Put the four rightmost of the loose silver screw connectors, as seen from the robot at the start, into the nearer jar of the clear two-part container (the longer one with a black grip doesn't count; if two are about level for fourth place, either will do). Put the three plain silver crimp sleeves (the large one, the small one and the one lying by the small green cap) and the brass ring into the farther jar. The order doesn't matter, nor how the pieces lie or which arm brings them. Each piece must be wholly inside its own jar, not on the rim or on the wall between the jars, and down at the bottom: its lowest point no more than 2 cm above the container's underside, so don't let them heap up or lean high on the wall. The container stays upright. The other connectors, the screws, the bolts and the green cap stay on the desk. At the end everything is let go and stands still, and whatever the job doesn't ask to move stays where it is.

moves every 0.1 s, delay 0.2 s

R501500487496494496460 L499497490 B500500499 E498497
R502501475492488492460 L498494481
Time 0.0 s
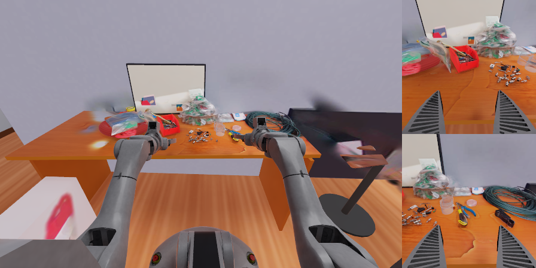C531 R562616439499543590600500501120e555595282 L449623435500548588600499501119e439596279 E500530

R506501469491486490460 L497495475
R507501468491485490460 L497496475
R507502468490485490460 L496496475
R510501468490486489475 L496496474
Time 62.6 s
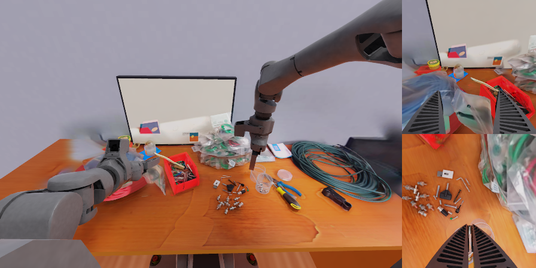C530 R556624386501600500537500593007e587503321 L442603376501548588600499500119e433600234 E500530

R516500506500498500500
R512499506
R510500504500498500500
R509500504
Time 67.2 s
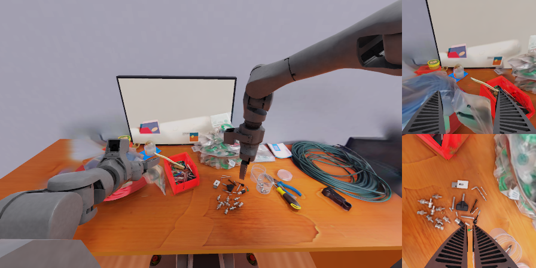C530 R543628376500600501544499590012e587507322 L442603376501548588600499500119e433600234 E500530

R493510489
R494508491
R495507492499502500500
R495506492
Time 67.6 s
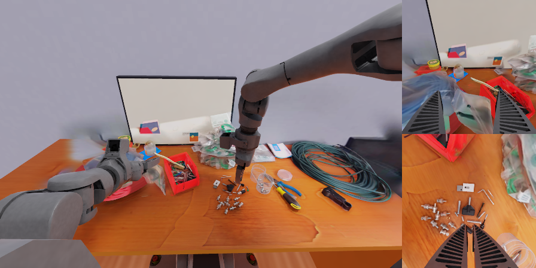C530 R539631373500600501546499589012e586509323 L442603376501548588600499500119e433600234 E500530

R496506492
R496506492e495497501
R496506492e495497501
R497502497
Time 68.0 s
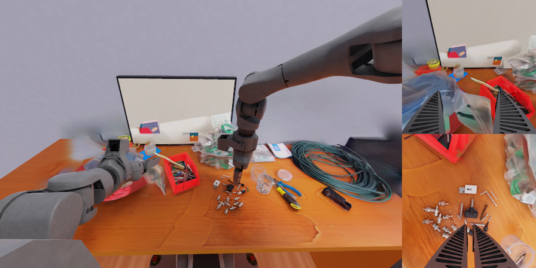C530 R537633370500600500548500588012e585510323 L442603376501548588600499500119e433600234 E500530

R498501498
R499500498
R500500498
R500501498
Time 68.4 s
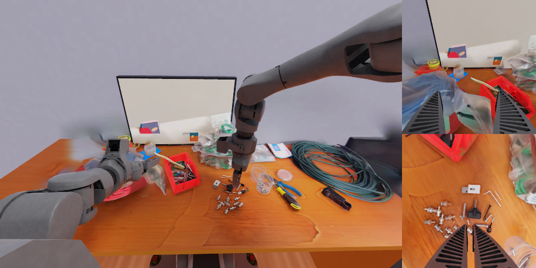C530 R536634370500600500547500588012e584510323 L442603376501548588600499500119e433600234 E500530

R500501498
R500501498
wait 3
R501503499
R501506499500501500500
R501510499
R501513499
R501514499
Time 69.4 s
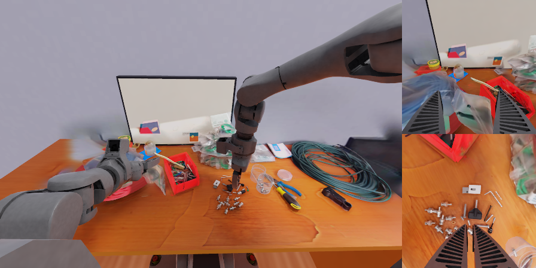C530 R536635369500600500548500588012e584511324 L442603376501548588600499500119e433600234 E500530

R501513499
R501508500
R501507501
R501507501
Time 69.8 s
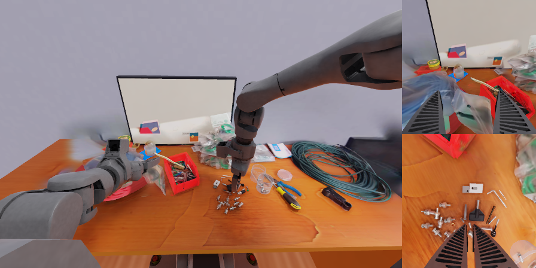C530 R535640369499600500549501587012e584513324 L442603376501548588600499500119e433600234 E500530

R502507501
R502506501
R502507501
R501506501
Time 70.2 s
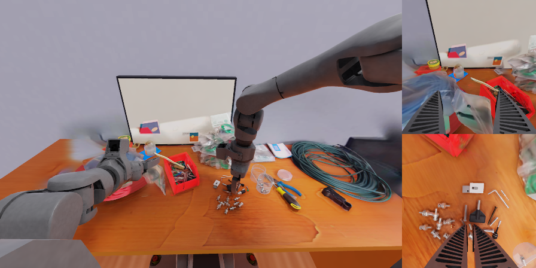C530 R535642369499600499549501587012e584515324 L442603376501548588600499500119e433600234 E500530

R501505501
R502503501
R502503501
R502502502
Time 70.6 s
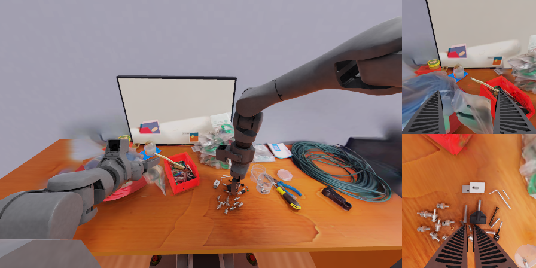C530 R535643369499600499549501587012e583515324 L442603376501548588600499500119e433600234 E500530

R502501502
R502501501
hold
hold
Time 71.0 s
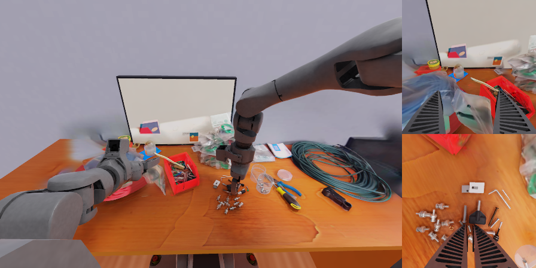C530 R536644369500600500549500587012e583516324 L442603376501548588600499500119e433600234 E500530

hold
hold
R500500500500500500495
R500500500500500500495
R500500500500500500495
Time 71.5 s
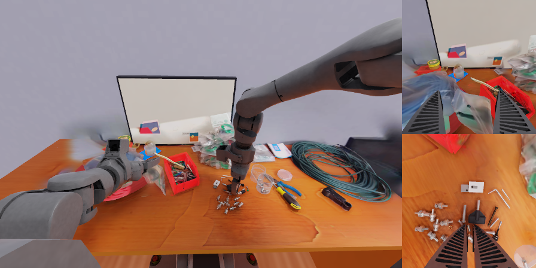C530 R536644369500600500548500588010e583516324 L442603376501548588600499500119e433600234 E500530

hold
hold
hold
R500500500500500500507
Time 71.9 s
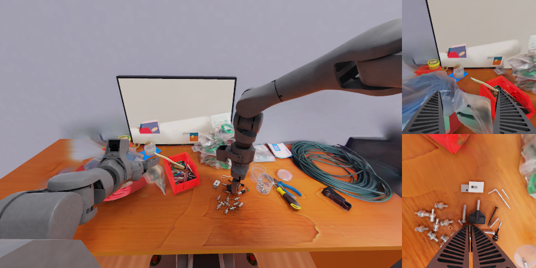C530 R536644369500600500548500588004e584515324 L442603376501548588600499500119e433600234 E500530

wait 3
R501489501
R503479502
R515468511500498500500
R525462519500495500500
R531462524501494500500
R531463527501494500500
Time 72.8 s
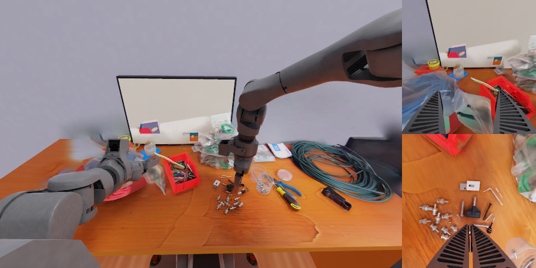C530 R541634372500600498545501590004e586510323 L442603376501548588600499500119e433600234 E500530

R530474526501495500500
R526483525501496501500e511498495
R523489520501497501500e510503496
R513495511
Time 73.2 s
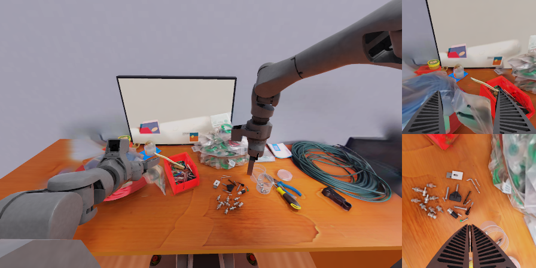C530 R554624382501600499537500593004e589504320 L442603376501548588600499500119e433600234 E500530

R511500508500499501500
R512501509500498501500
R513502509500498500500
R510502507
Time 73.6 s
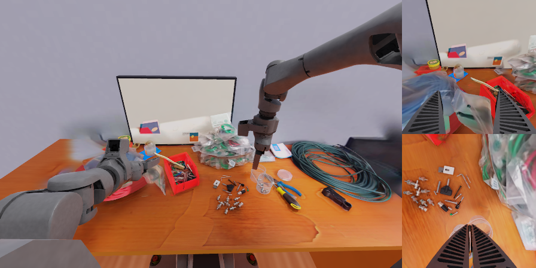C530 R560623386500600500534500594004e591505319 L442603376501548588600499500119e433600234 E500530

R508501505500499500500
R506501504
R505501504
R505501504500499500500
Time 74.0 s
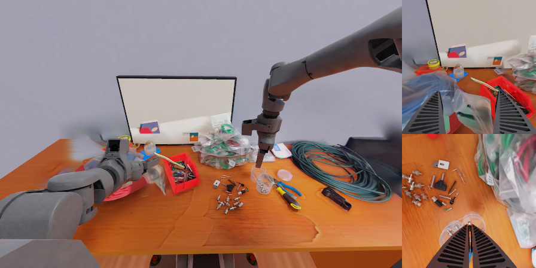C530 R563624389500600500532500595004e592506319 L442603376501548588600499500119e433600234 E500530

R505501503
R505501503
R503500502
hold
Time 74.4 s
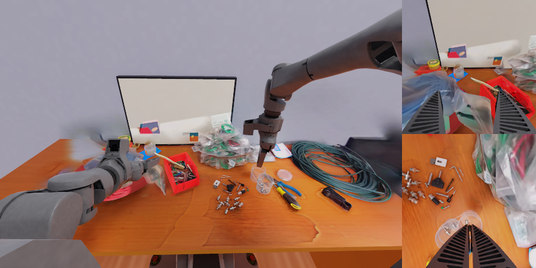C530 R565624390501600500531499595004e592507319 L442603376501548588600499500119e433600234 E500530

hold
hold
R501509499
R501519498
R501521499
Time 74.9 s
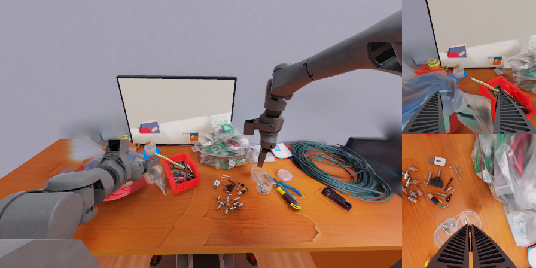C530 R566625390500600500531500595004e592508320 L442603376501548588600499500119e433600234 E500530

R500518500
R499512501
R498508501
R497504502
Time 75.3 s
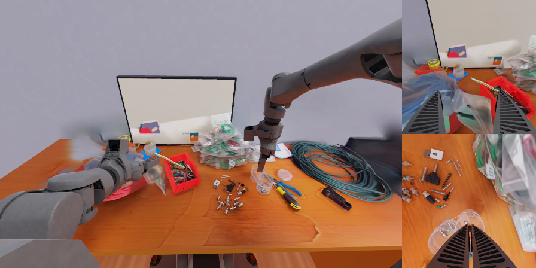C530 R567632389501600500532500595004e592511320 L442603376501548588600499500119e433600234 E500530

R497502502
R497500502500499501514
R498500502500499501507
hold
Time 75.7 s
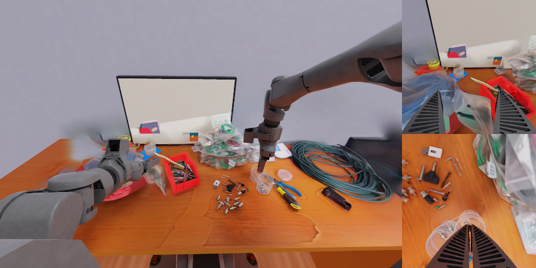C530 R567634390500600500531500595008e592513320 L442603376501548588600499500119e433600234 E500530

hold
hold
hold
hold
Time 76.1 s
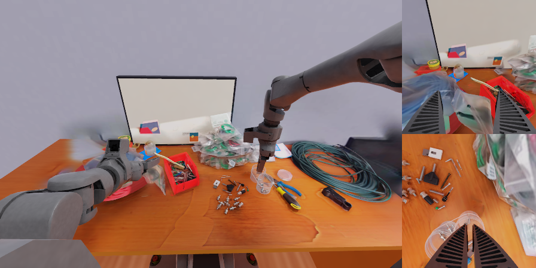C530 R566634390500600500531500595011e592512320 L442603376501548588600499500119e433600234 E500530

R499485499500499500500
R498470499500498500500
R489465491500497500506
R479468483501497500506
R473481478501497500500
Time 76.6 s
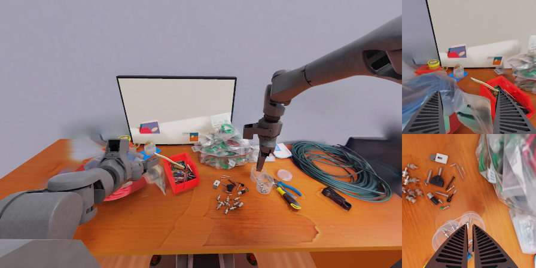C530 R564626388500600499528501596013e592508319 L442603376501548588600499500119e433600234 E500530

R473493479e503495497
R477500480500498500500e502502499
R480508478
R478512478500498500500
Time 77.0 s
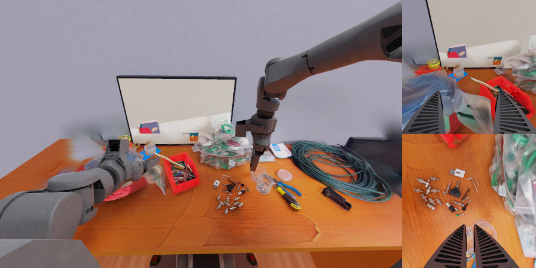C530 R553621379500600500524500597016e593503318 L442603376501548588600499500119e433600234 E500530

R478512478
R478514478499498500500
R478515479
R480515480499498500500
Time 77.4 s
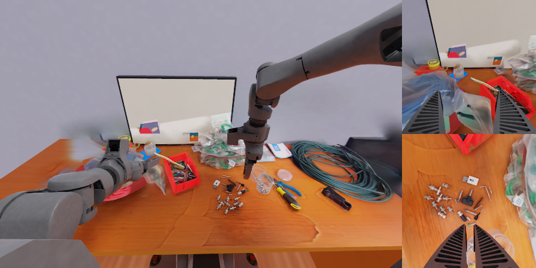C530 R544626372500600501522499598016e592504319 L442603376501548588600499500119e433600234 E500530

R489510487
R490508489
R489507490500499500500
R490507489e498510503
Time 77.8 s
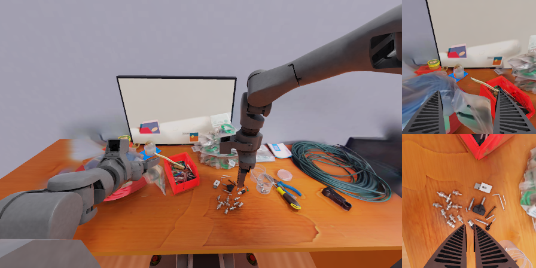C530 R538630367500600500520500598016e590507320 L442603376501548588600499500119e433600234 E500530

R492506491e498509502
R496506493
R496504494500500499500
R495503494
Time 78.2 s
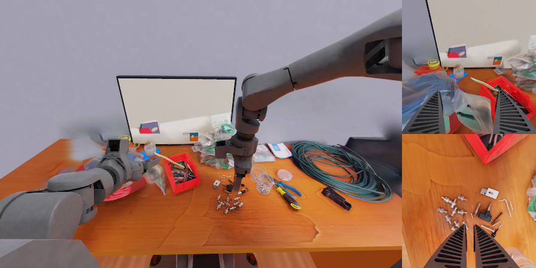C530 R534632363500600500519500598016e589509321 L442603376501548588600499500119e433600234 E500530

R495504494499499500500
R495504494
R495503495
R497502498
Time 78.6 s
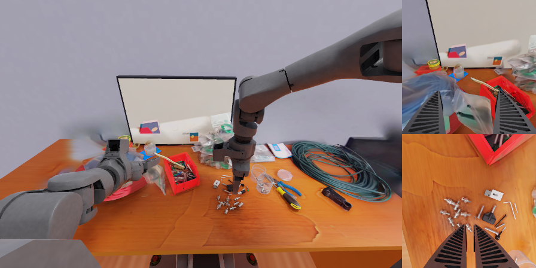C530 R532634361500600500518500598016e588510322 L442603376501548588600499500119e433600234 E500530

R499501498
hold
hold
R500500499500500500495
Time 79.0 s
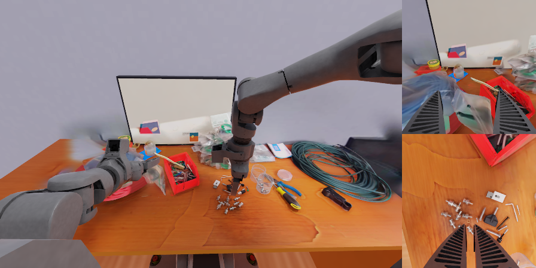C530 R531634361500600500517500598016e588511322 L442603376501548588600499500119e433600234 E500530

R500500499500500500495
R500500499500500500495
hold
hold
hold
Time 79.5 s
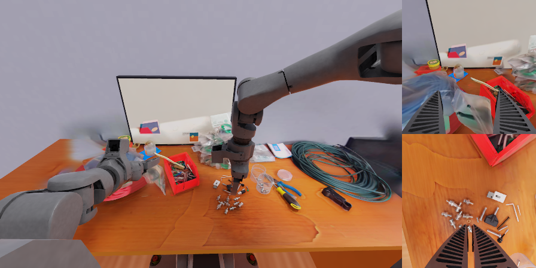C530 R531634361500600500517500599008e588511322 L442603376501548588600499500119e433600234 E500530

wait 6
R500502500
R500505500
R500510499
R500513499
R500513499
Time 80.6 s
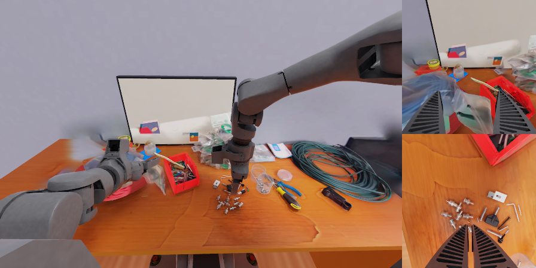C530 R532636361500600500517500598008e588512322 L442603376501548588600499500119e433600234 E500530

R501513499
R501512500
R501511501
R500507501
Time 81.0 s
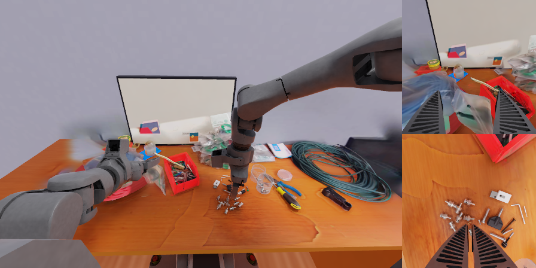C530 R531639360500600499518501598008e587514323 L442603376501548588600499500119e433600234 E500530

R500506501
R501507501
R501507501
R501506501
